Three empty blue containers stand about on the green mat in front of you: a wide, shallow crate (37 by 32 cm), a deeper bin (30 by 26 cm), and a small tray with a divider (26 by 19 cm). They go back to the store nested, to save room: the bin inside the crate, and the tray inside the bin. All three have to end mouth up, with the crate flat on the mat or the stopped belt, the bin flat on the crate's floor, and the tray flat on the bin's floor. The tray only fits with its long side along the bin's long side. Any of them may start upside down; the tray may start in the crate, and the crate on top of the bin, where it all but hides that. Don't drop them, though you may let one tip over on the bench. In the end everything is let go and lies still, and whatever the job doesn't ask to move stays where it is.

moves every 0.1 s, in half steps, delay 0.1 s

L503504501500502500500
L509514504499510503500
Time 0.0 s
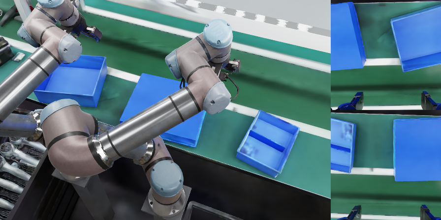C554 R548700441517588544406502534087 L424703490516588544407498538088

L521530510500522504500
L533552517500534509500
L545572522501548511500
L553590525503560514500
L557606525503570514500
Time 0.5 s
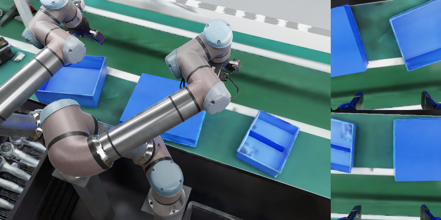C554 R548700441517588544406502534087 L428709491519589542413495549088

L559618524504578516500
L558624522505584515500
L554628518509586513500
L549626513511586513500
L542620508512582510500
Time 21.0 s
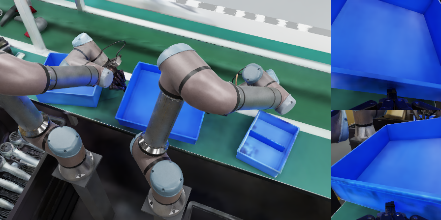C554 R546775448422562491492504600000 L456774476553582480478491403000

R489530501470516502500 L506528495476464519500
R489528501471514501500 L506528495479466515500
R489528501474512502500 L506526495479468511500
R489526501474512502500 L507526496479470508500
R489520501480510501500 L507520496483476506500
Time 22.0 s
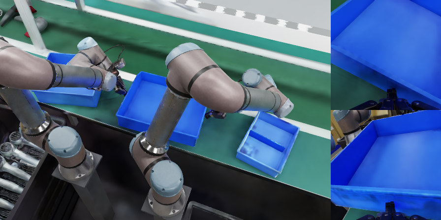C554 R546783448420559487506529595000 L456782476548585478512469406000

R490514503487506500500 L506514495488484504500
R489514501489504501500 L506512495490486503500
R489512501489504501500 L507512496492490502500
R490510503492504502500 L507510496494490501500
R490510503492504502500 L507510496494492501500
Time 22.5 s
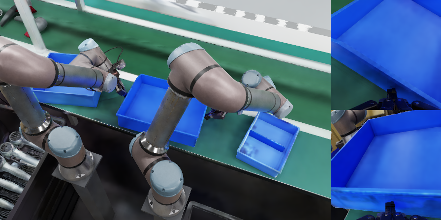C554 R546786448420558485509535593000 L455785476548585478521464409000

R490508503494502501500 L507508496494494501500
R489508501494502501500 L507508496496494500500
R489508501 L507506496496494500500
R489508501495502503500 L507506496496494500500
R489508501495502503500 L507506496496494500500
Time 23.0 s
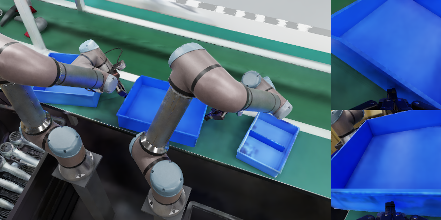C554 R546787448420558485510538592000 L456786476547585477525462411000

R490508503494502501500 L507506496496494500500
R490508503494502501500 L507506496496494500500
R490508503494502501500 L507506496496496500500
R489506501 L507506496496496500500
R489506501495502503500 L507506496496496500500
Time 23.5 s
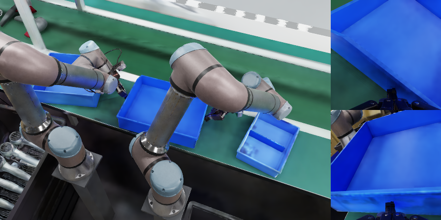C554 R546789448420558485512540591000 L455788476547585477528461412000

R489504501 L507504496496496500500
R490504503 L507502496
R490502503 L507500496
R490500503 L507498496
R490500503 L507498496
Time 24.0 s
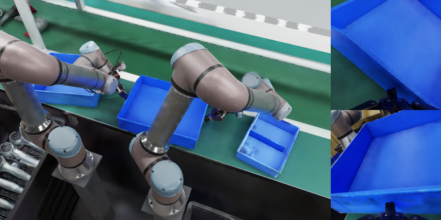C554 R546790448420557484512542590000 L455788476547585477530460414000

R490498503 L507498496
R490498503 L507498496
R490498503 L507498496
R490498503 L507498496
R490498503 L507498496
R490498503 L507498496
R490498503 L507498496
R490498503 L507498496
R490498503 L507498496
R498498501500500500539 L496500500499500498539
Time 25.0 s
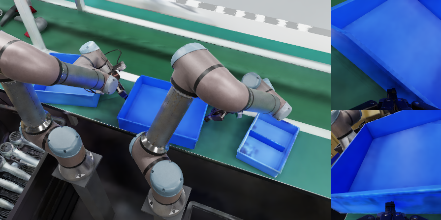C554 R546790448420557484512542590000 L455788476547585477531460414000

R506498499500500500539 L484500504499500498539
R513498496500500500539 L472502507499500498539
R520500495500500500539 L467504510499500498539
R520492495500500500527 L465496511499500498525
R520486495500500500512 L462490512500500500510
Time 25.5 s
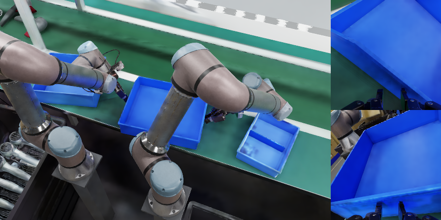C554 R547789447419557484512542590033 L453789476548585477530459414035

R516478496 L462482512
R513472496 L462476512
R513468496 L460472513
R513466496 L460472513
R512466496 L460472513
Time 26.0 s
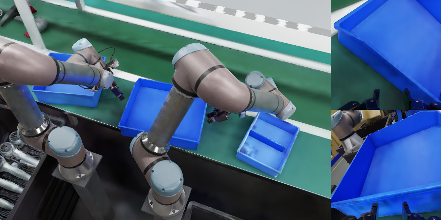C554 R549787447419556484512542590039 L447786478548585476530459414040

R510472497 L468478512
R510472497 L470478511
R510472497 L468476512
R511470499 L465474511
R513468498 L462474512
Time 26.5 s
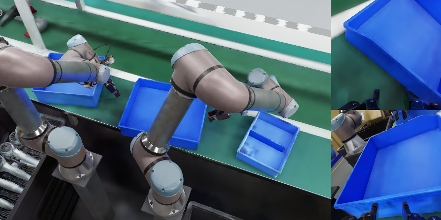C554 R550783446419556484512542590039 L442782480548585476530459414040

R513466498 L462472512
R512466496 L460472513
R512466496 L460472513
R510472497 L469478509
R508480498 L477484507
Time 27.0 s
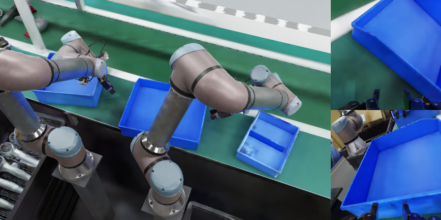C554 R552778446419556484512542590039 L437778482548585476530459414040

R506486499 L487490504
R504492498 L492496502
R502494499 L496498502
hold
hold
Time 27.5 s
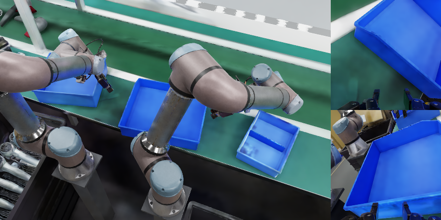C554 R552776446419557484512542590039 L435777482548585476530459414040

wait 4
L500480500
L500440500501502497500
L500422500
L500430500
L502450499
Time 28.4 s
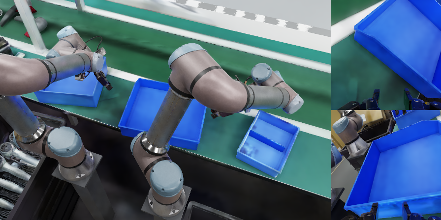C554 R552776446419557484512542590039 L435772483548584477530459414040

L501470497
L501486497
L500492500
hold
hold
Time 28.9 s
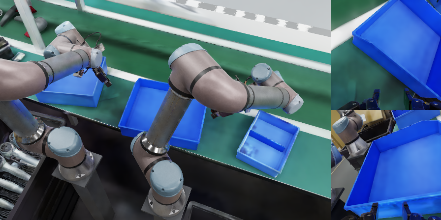C554 R552776446419557484512542590039 L435767482548584477529459413040

hold
L481504516500492504500
L428512558500472518500
L346524612498442537500
L248532661497410557500
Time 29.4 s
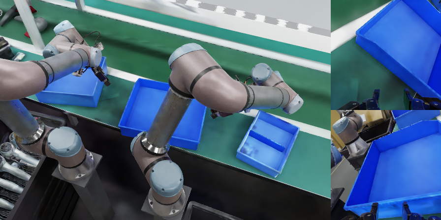C554 R552776446419557484512542590039 L432767485547585478533460415040

L274528639496420551500
L325520601496440538500
L267520602497424544500
L192520604495404554500
L230516585496416547500
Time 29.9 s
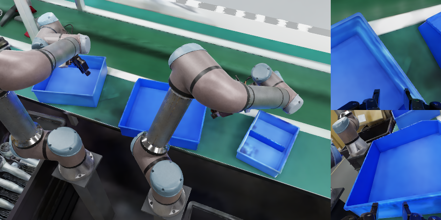C554 R552776446419557484512542590039 L400771504531595492571472436040

L291512560497436535500
L260508543497430539500
L242506530498426541500
L284504520497438535500
L311504511499446530500
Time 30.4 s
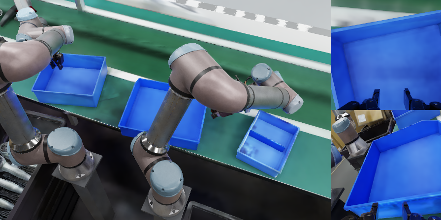C554 R552776446419557484512542590039 L362772514511599500595490470040

L377502503498464519500
L425502502499478512500
L460502500498488505500
L480502501499494503500
L491504500
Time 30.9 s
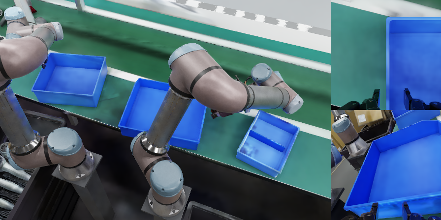C554 R552776446419557484512542590039 L343772515501600500599499488040

L496504500
L497504499
hold
hold
hold
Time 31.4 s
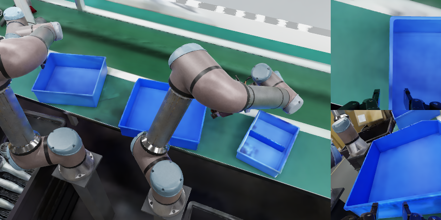C554 R552776446419557484512542590039 L342773515500600500599500490040

hold
L503526501
L503574501
L504598498
L504586498
L504562498
L504536498
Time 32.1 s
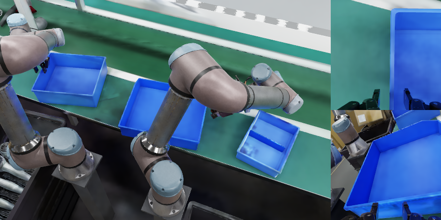C554 R552776446419557484512542590039 L342782516500600500599500490040

L502518499
L502508499
hold
L500494500
L500492500
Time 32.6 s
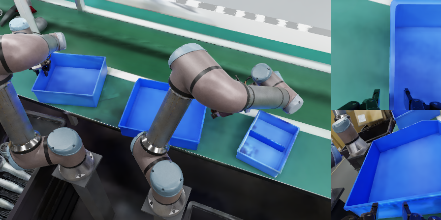C554 R552776446419557484512542590039 L343786515500600500599500489040

L500492500
L501492502
L499492503
L499496503
hold
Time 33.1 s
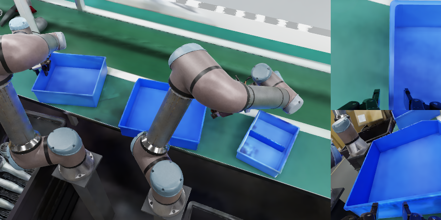C554 R552776446419557484512542590039 L343785515500600499599500489040

hold
hold
hold
L500502500500500500461
L500502500500500500461
L499502498500500500461
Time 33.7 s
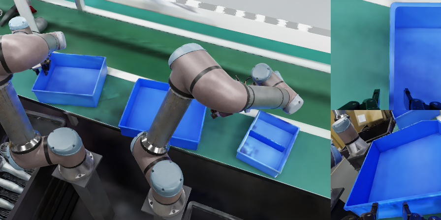C554 R552776446419557484512542590039 L343785516500600500599500489040

hold
L501502497500500500475
L501502497500500500490
L501502497500500500494
L501500497500500500494
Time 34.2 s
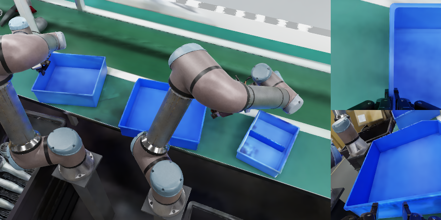C554 R552776446419557484512542590039 L343785516500600500599500489007

L501500497498500501494
L499466503
L498392505
L499314503
L501290502
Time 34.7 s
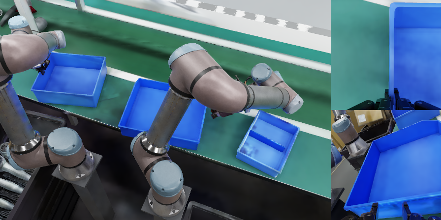C554 R552776446419557484512542590039 L343781515500600499599500489007

L501328497
L503382496
L503432496
L502462499
L501480502
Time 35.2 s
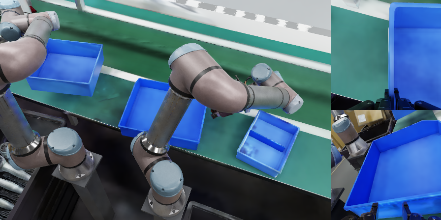C554 R552776446419557484512542590039 L343759515500600499599500489007

L501488502
L501492502
L501496502
hold
hold
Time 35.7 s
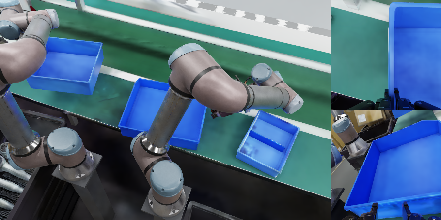C554 R552776446419557484512542590039 L343757515500600499599500489007

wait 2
L510502502
L538502508502502499494
L584500516
L639498523501504497494
L698496524
L748496517501506497494
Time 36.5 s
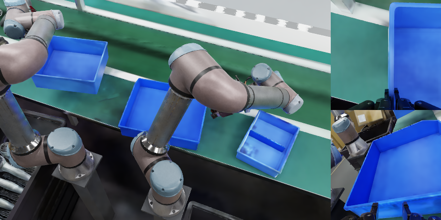C554 R552776446419557484512542590039 L352757517500600500599500489007

L706498509
L734498495499506498494
L759500474499506498494
L712500473
L741502449499506498494
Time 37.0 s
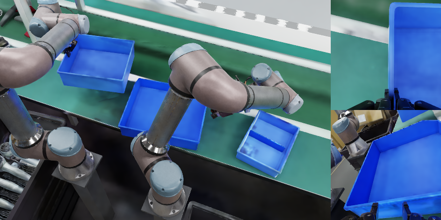C554 R552776446419557484512542590039 L386756519501600501599499486007

L759504423499506498494
L708504432499506498494
L726506406499506498494
L729508381499508498494
L680506399499506498494
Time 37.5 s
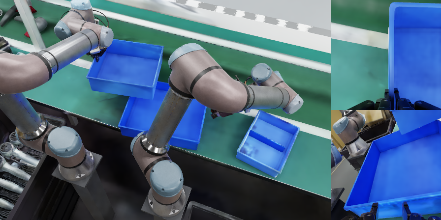C554 R552776446419557484512542590039 L422756510502600500598498483007

L687508378499506498494
L679510362499506498494
L677512345498506496494
L663514338498506496494
L638514346498506496494
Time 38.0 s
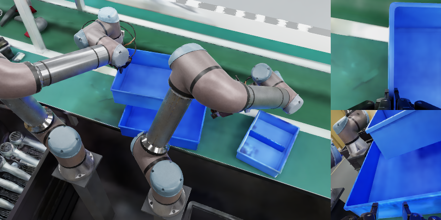C554 R552776446419557484512542590039 L451757491503600500598497480007

L607512369
L575510400
L546508435
L526504462
L513504480
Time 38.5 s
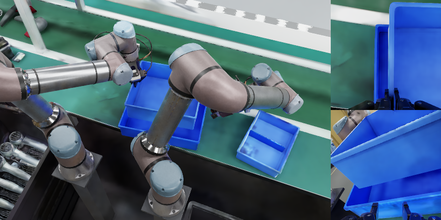C554 R552776446419557484512542590039 L466759473504600499597496477007

L504502491
L502502495
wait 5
L502514504
L504550504
L505596506
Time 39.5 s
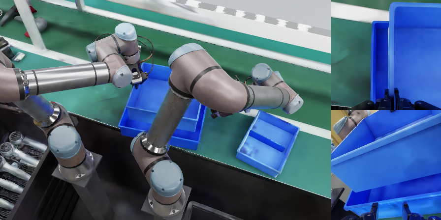C554 R552776446419557484512542590039 L468760471504600499597496477007

L503636505
L498650501
L495634498
L492596497
L495558498
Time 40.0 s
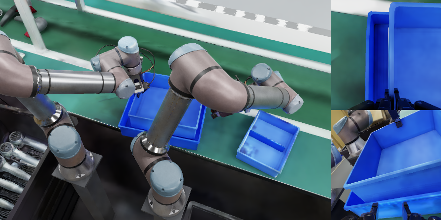C554 R552776446419557484512542590039 L468778471504600499597496477007

L496532500
L497516499
L498508501
hold
hold
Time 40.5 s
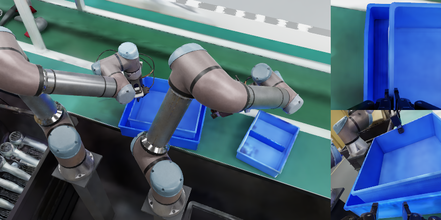C554 R552776446419557484512542590039 L468783471504600499597496477007

hold
hold
L500498500500500500522
L500498500500500500522
L500486500500500500522
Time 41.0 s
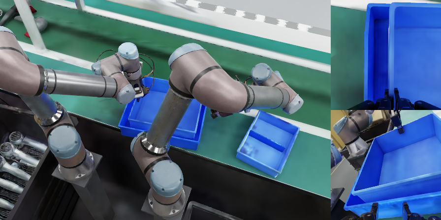C554 R552776446419557484512542590039 L467783471504600499597496477007

L500474500500500500522
L500462500500500500510
L500456500
L500454500
L500452500
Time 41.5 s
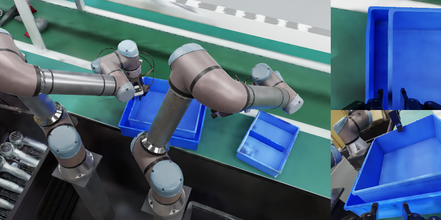C554 R552776446419557484512542590039 L467780471504600499597496477029

L500450500
L500450500
L500462500
L500474500
L500486500
